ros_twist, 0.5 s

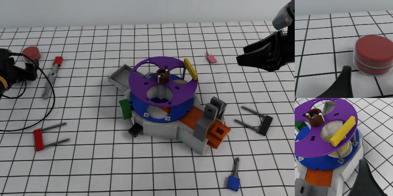R 454 -162 189, 37 76 -53, 82 -53 -20, 43. L 623 435 31, 95 -12 -30, -13 -99 -1, 73. Camera 17 48 581, 64 1 -77, -1 -100 -2

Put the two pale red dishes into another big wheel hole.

right_twist: {linear: {x: 0.000, y: 0.000, z: 0.000}, angular: {x: 0.00, y: 0.00, z: 0.00}}
right_gripper: {position: 0.042}
left_twist: {linear: {x: 0.060, y: 0.000, z: -0.013}, angular: {x: 0.00, y: -0.01, z: -0.01}}
left_gripper: {position: 0.074}
